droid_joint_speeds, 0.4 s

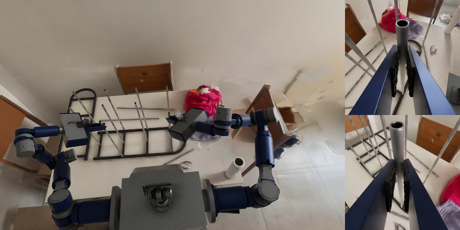R joints 0 74 50 -122 69 102 49, 362 -52 436, 59 57 -58, 69 -73 -1, 9. L joints -143 -66 83 -131 -93 117 -9, 368 272 412, 34 -75 -57, -91 -41 0, 9. Camera -122 -44 1228, 54 -2 -84, -8 -100 -3

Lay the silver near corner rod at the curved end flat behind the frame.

[-0.01, 0.00, 0.00, 0.03, -0.01, -0.02, -0.03, 1.00, 0.00, 0.00, 0.00, 0.00, 0.00, 0.00, 0.00, 1.00]
